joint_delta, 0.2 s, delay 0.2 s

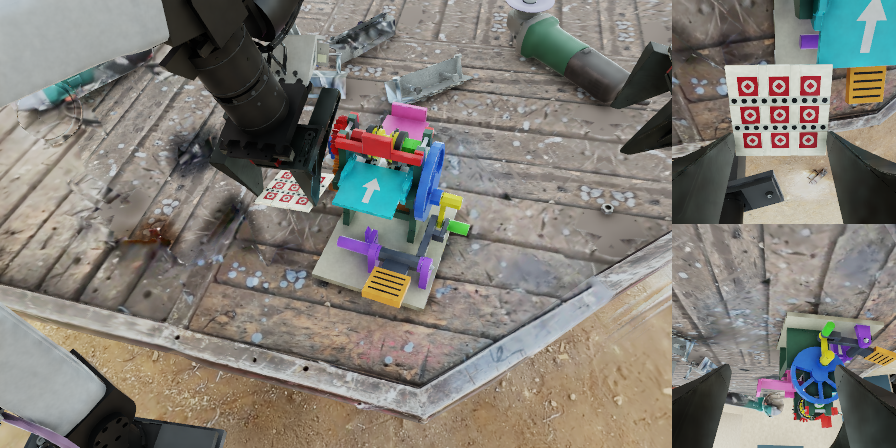R joints -4 118 116 -88 -15 90, 396 -247 174, 1 26 -96, -100 6 0, 78. L joints -27 89 83 -66 4 -16, 264 140 175, 24 -19 -95, -22 -97 14, 69. Camera -82 1 558, 61 15 -78, 15 -99 -8

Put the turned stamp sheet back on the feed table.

R500500500500500500499 L311555523540354355492
